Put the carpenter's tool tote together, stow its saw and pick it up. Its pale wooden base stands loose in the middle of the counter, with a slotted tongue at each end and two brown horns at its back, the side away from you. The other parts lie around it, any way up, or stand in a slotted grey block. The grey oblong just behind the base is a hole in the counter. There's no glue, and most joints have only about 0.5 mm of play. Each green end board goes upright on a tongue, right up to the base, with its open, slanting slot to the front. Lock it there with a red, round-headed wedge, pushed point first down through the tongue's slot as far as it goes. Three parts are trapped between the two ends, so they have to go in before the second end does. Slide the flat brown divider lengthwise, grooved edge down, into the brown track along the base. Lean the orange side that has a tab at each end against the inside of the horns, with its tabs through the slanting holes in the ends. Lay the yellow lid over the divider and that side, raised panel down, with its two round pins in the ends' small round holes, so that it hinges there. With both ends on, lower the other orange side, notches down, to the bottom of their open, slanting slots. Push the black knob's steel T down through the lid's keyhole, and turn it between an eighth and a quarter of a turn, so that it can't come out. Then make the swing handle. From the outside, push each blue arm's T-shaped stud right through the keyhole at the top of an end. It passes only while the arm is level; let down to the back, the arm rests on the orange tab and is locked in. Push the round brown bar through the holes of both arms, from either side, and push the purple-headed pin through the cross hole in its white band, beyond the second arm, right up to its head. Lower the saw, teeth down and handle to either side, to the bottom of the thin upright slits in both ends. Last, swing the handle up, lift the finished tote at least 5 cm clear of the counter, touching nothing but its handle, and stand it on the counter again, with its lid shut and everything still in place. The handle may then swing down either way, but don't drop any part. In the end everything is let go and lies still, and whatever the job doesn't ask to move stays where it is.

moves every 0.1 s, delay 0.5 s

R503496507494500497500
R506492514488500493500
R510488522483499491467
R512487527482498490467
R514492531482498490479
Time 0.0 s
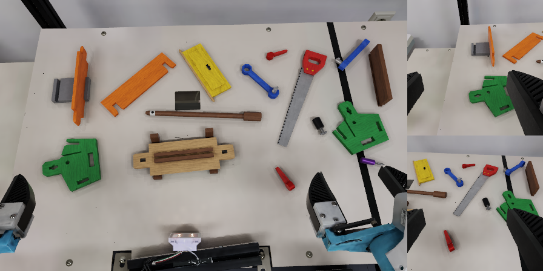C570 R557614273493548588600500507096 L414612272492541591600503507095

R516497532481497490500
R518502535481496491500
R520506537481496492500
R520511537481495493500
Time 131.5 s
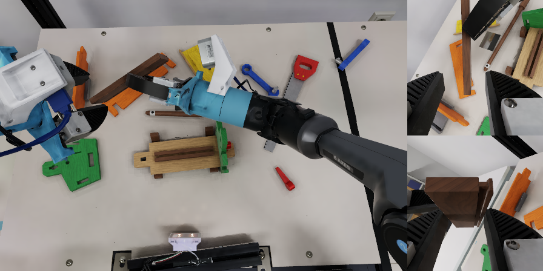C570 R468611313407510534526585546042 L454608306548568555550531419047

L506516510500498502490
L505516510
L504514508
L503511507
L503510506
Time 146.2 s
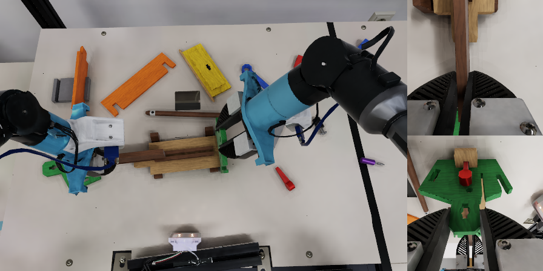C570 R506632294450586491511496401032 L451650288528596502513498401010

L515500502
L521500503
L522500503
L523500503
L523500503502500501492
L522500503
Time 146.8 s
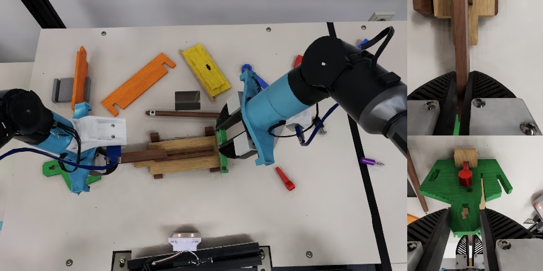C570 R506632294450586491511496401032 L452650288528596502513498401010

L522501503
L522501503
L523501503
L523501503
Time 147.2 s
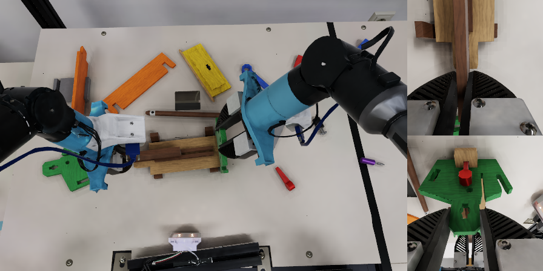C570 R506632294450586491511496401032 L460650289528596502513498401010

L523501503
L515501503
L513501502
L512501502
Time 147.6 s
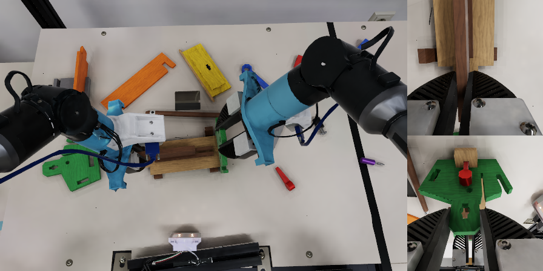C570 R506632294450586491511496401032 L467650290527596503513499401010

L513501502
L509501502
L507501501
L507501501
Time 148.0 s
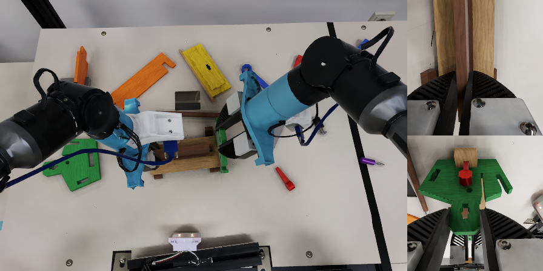C570 R506632294450586491511496401032 L474650291527596503513499401010

L507501501
L507501501
L509502502
L511502502
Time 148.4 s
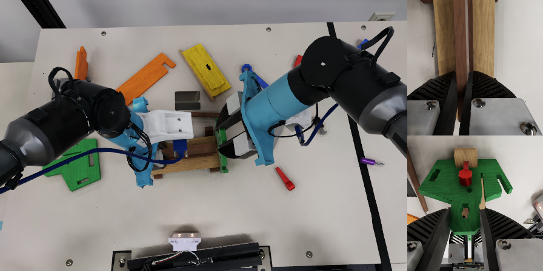C570 R506632294450586491511496401032 L478650291527596503513499401010

L510502502
L510501502
L510501502
L510501502
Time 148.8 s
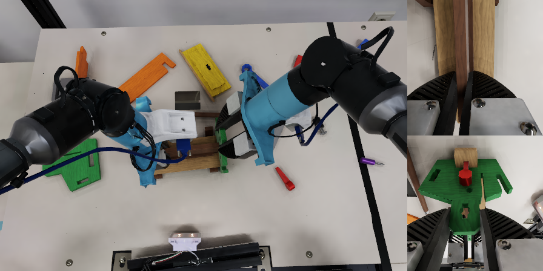C570 R506632294450586491511496401032 L479650291526596503513499401010

L510501502
L510501502
L510501502
L510501502
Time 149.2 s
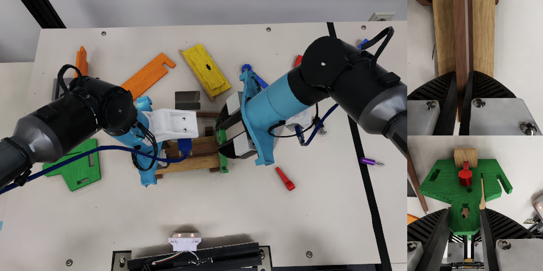C570 R506632294450586491511496401032 L479650291525597502513499401010

L510500501501500499492
L510499501501500501492
L510499501
L510499501
L510499501
L510499501
L510499501
L510499501
L510499501
L510499501
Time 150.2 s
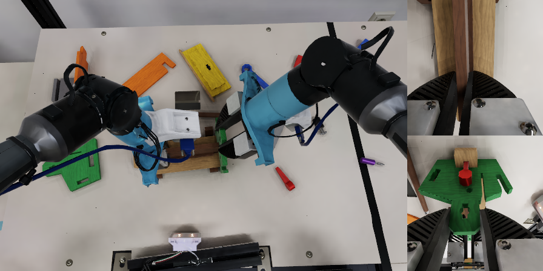C570 R506632294450586491511496401032 L479650291522598502514499401010

L510499501502501498518
L510499501502501498518
L510499501502501498514
L503498502
L499498502
L498498502
L497498501
L498498501
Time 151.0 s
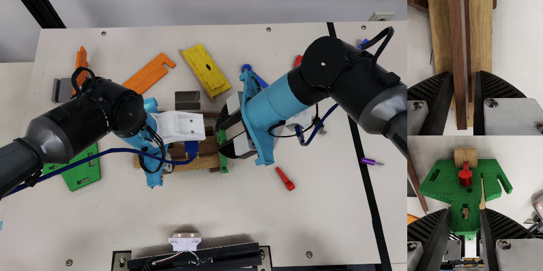C570 R506632294450586491511496401032 L481651291523597502512499401026

L498499501
L496488500
L494476499
L494472498
L493474497
L485475505501492500500
L477472514502484500500
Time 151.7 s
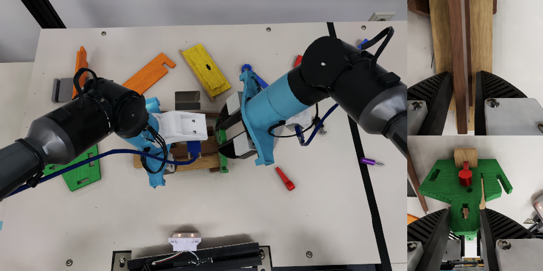C570 R506632294450586491511496401032 L482650291524597503512500401026

L472475521504478500500
L470480525504477500500
L470488525504476500511
L471492525504476500511
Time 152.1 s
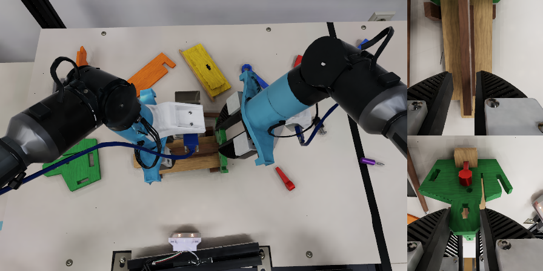C570 R506632294450586491511496401032 L481642292526597504513501401026

L471494526505475500507
L471495526505475500500
L470496526505475499500
L469498524505476499500
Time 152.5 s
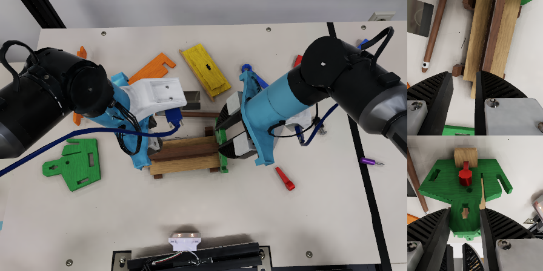C570 R506632294450586491511496401032 L474635298525596513535503407028

L468499523506476498500
L467500523506476498500
L467500522506476498500
L467500522505476498500
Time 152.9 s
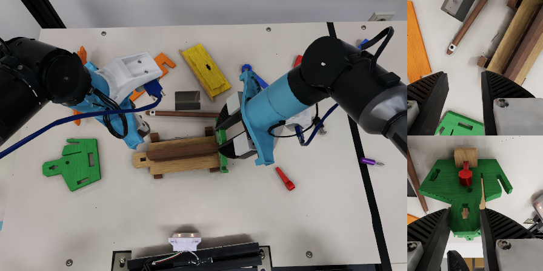C570 R506632294450586491511496401032 L465633307521595523560506420037

L466501521505476498500
L465502520506476497500
L464505519506476497500
L464506519506476497500
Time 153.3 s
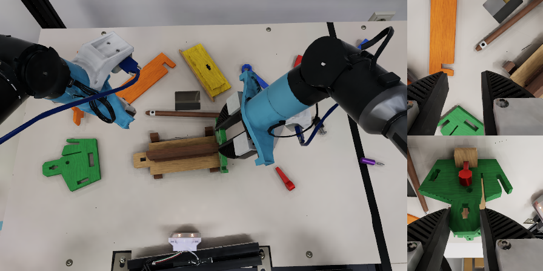C570 R506632294450586491511496401032 L455633314516593533580507440037

L465507519506477496500
L467509518506479497500
L475510513504484498500
L480513510502488499500
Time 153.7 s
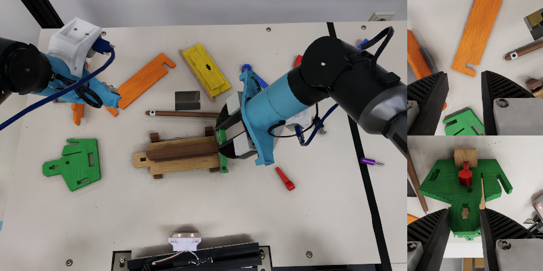C570 R506632294450586491511496401032 L445633321510591541593506464037

L485515509501491499500
L487515508501493499500
L489515506501495500500
L489513505501496501500
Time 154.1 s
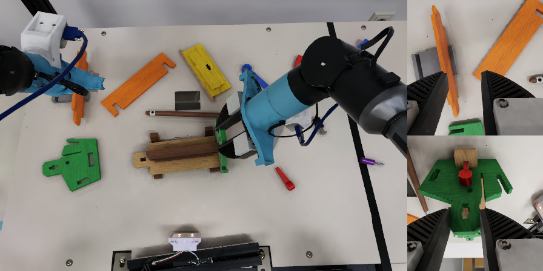C570 R506632294450586491511496401032 L434634327502587549599503490037

L491512504500496501500
L491511504500497501500
L492510504500497500500
L492510504501497500500
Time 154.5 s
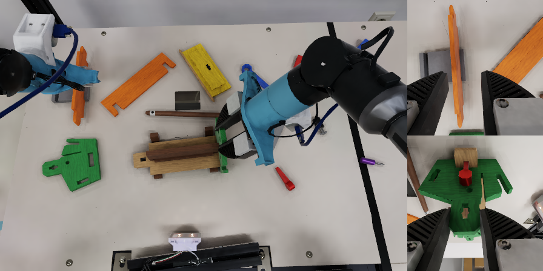C570 R506632294450586491511496401032 L430637330500586550600500501037

L494509502
L496507501
L497506500
L497505500
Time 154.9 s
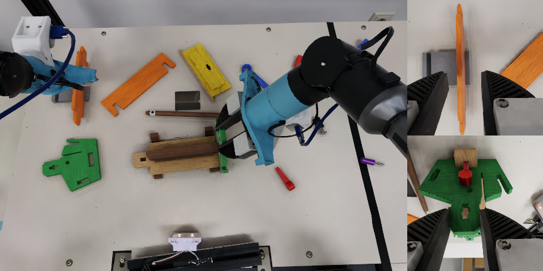C570 R506632294450586491511496401032 L427639331498586551600499506037

L498505500
L498505500
L498504499
L499503499
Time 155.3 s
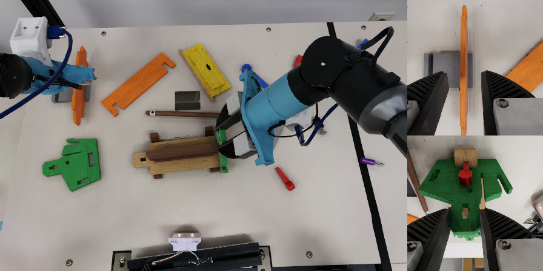C570 R506632294450586491511496401032 L426640332497585552600498508037

hold
hold
hold
hold
L499508504500500500492
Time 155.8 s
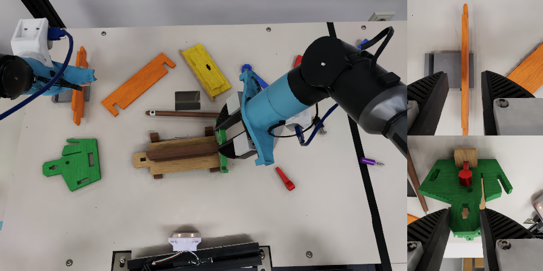C570 R506632294450586491511496401032 L426641332497586552600499508037

L498514508500500500492
L498514508500500500495
L498513507
L499510507
L500509507
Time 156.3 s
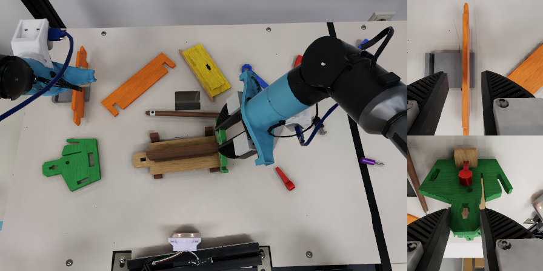C570 R506632294450586491511496401032 L425642332497586552600499508036

L500508507
L499506506
L499505507
L499504507
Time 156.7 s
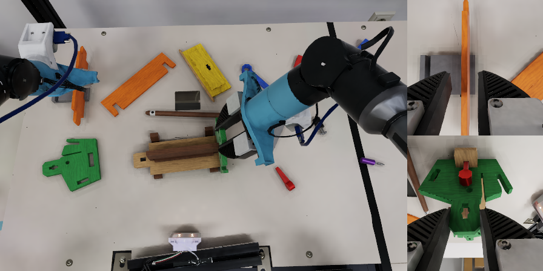C570 R506632294450586491511496401032 L425647334496586551600499508030

L500503507
L500500506
L500497505
L500495505
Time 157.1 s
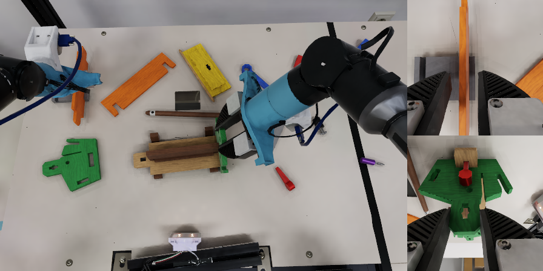C570 R506632294450586491511496401032 L425650335496586551600499508030

L500495505
L500495505501500500471
L500495504501500500471
L500496503501500500484
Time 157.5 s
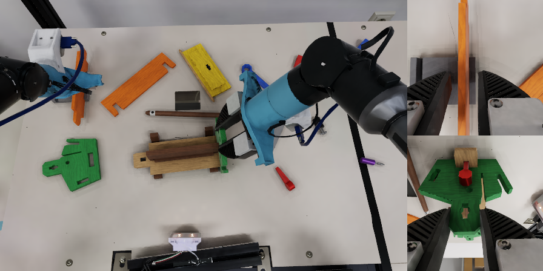C570 R506632294450586491511496401032 L425653336496586550600500508030

L500499500500500500495
L500499500500500500495
L500499500500500500495
hold
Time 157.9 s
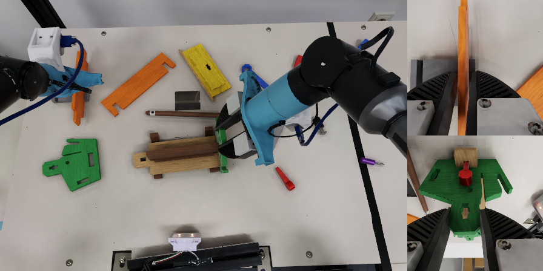C570 R506632294450586491511496401032 L425652337496586551600499508012

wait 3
L500485499
L500470499
L500462500
L501459500
L512471494498508500495
L522483486495516501495
L529495481492521502495
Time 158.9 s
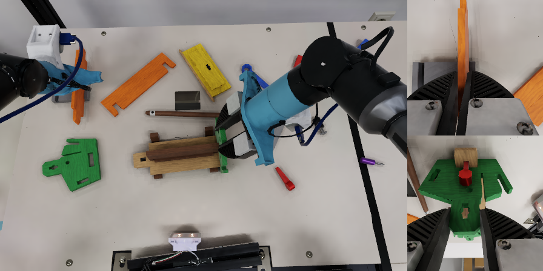C570 R506632294450586491511496401032 L424650337496586551600500508007

L534501480492524501495
L536503480492525501495
L536504480493525500494
L536504480493525499495
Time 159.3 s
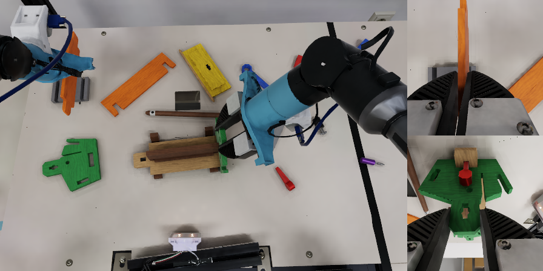C570 R506632294450586491511496401032 L425640337497586550600501505007

L535505479494525498494
L535505479494526498494
L535505478494526497495
L536505477494526497495
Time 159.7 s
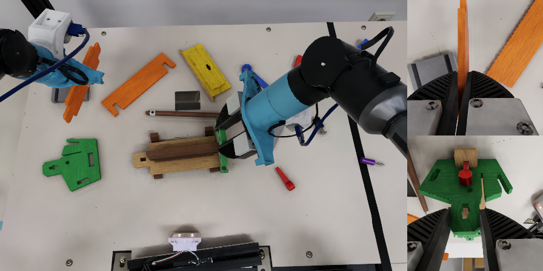C570 R506632294450586491511496401032 L434640331506591542598502480007

L536504477495526496495
L536503477496526495495
L535502476496526494495
L535501476497525494495
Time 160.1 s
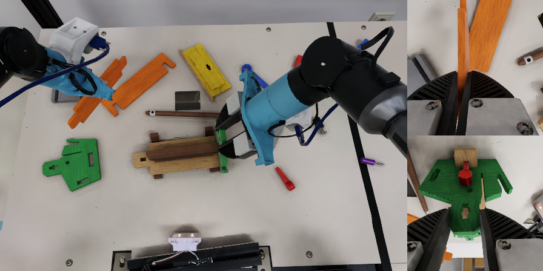C570 R506632294450586491511496401032 L444641325517593533589500454007

L535500476497525493495
L535499475498526493495
L535498475498526492495
L534498476499524492495
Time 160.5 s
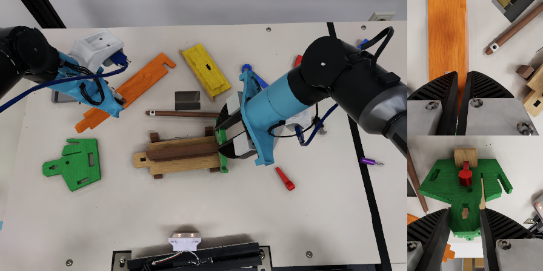C570 R506632294450586491511496401032 L454642319528593522573494432007

L530498478499521492495
L526499481499518493495
L522501483498515494495
L519502486498512495495
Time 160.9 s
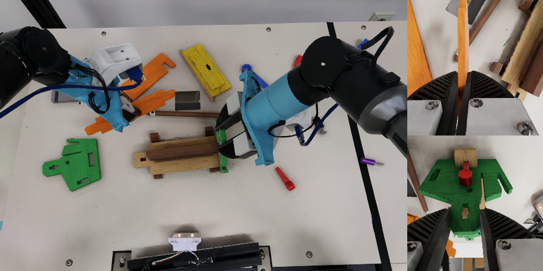C570 R506632294450586491511496401032 L464642313538592512551490415007

L516502488498510495494
L515502489498508495495
L514502489498507496495
L514502489498507496495
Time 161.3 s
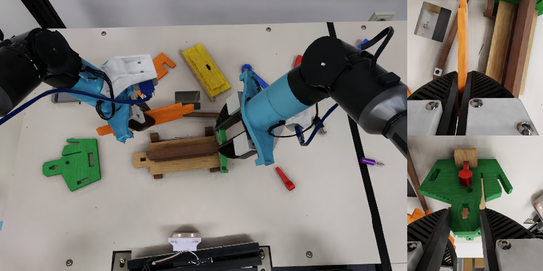C570 R506632294450586491511496401032 L472641307546589504531488406007

L514503488498507496495
L512502490498506497495
L509502491498504497495
L506501492498502498495
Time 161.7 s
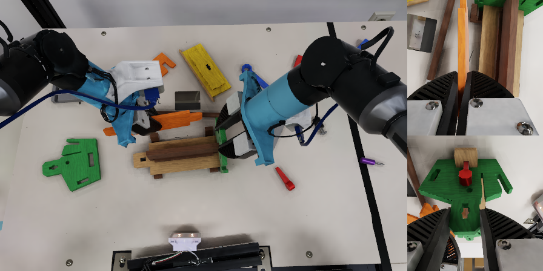C570 R506632294450586491511496401032 L475642305549587499521487403007

L506501493498502498495
L505501493497501498495
L505501493497501498495
L504501493
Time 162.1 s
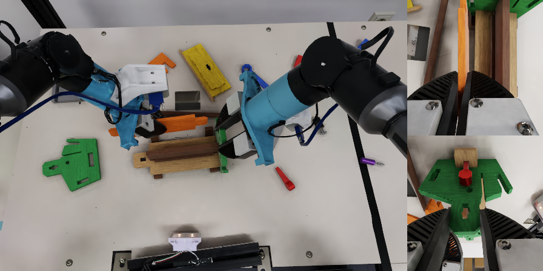C570 R506632294450586491511496401032 L478642304550586497516487402007

L503502495
L501502496
L500501498
hold
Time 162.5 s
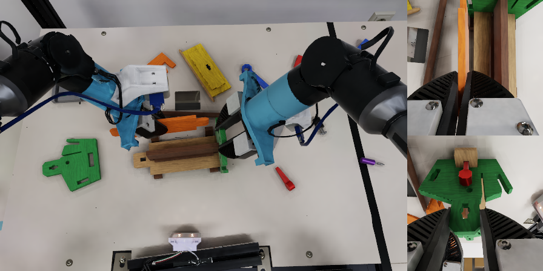C570 R506632294450586491511496401032 L478642304551586496515487402007

hold
hold
hold
L501503500
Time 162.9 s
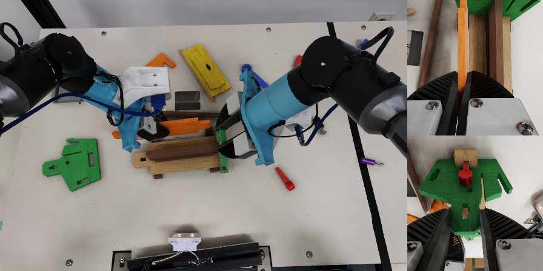C570 R506632294450586491511496401032 L479642302552585494514485402007

L502506500499500500495
L503508500
L504509501499501501495
L504509501499500501495
L504508502499500500495
L503505504
L502502505
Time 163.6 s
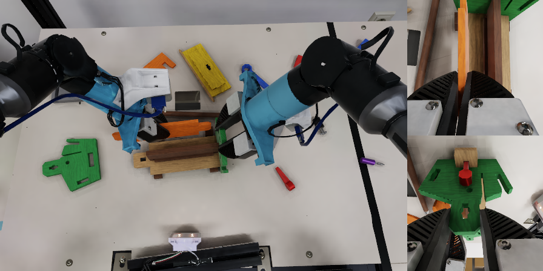C570 R506632294450586491511496401032 L480643302552585493514483402007

L501499505
L501498506
L501498506
L501498505
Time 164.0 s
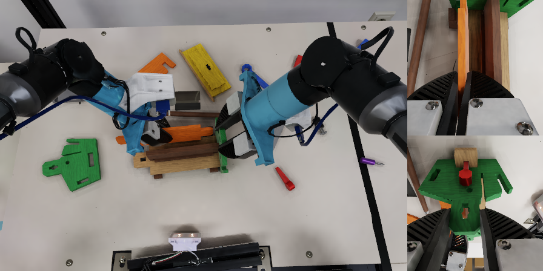C570 R506632294450586491511496401032 L481646300551585489513480403007

L501499505
L501499503
L501499502
hold
hold
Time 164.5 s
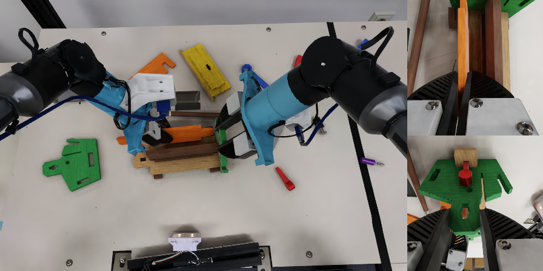C570 R506632294450586491511496401032 L481647300552585489513480403007

hold
hold
L500501500
hold
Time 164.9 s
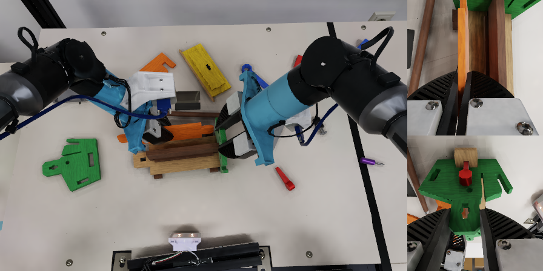C570 R506632294450586491511496401032 L481647301552585491513481403007

L500502502
L499502503
L499502504499500499495
L499501505
L498504503498500499495
L498506499
L497506498
L498507498498500500495
L498509498
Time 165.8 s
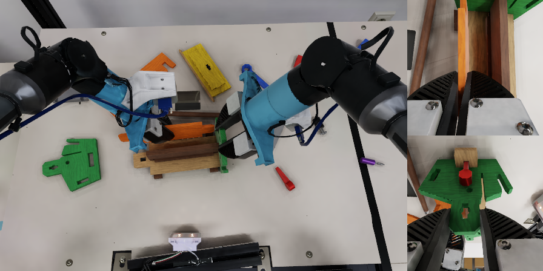C570 R506632294450586491511496401032 L482647302552585490513481403007

L497508497
L500506498
L503504499
L503503500
